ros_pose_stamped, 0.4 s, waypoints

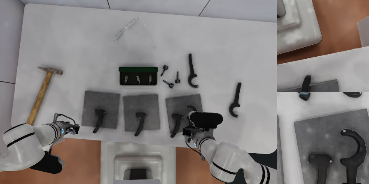R 199 -216 55, 14 -2 -99, -9 -100 0, 14. L 225 251 101, 1 0 -100, 28 96 0, 28. Camera 303 -5 868, 6 0 -100, -2 -100 0
right_pose: {position: {x: 0.1989, y: -0.2164, z: 0.0547}, orientation: {x: 0.997, y: -0.046, z: 0.070, w: 0.004}}
right_gripper: {position: 0.0137}
left_pose: {position: {x: 0.2252, y: 0.2510, z: 0.1015}, orientation: {x: 0.143, y: 0.990, z: 0.002, w: 0.005}}
left_gripper: {position: 0.0276}

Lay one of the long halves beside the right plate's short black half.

right_pose: {position: {x: 0.1984, y: -0.2087, z: 0.0299}, orientation: {x: 0.997, y: -0.044, z: 0.069, w: 0.002}}
right_gripper: {position: 0.0000}
left_pose: {position: {x: 0.2250, y: 0.2512, z: 0.1016}, orientation: {x: 0.143, y: 0.990, z: 0.002, w: 0.005}}
left_gripper: {position: 0.0281}
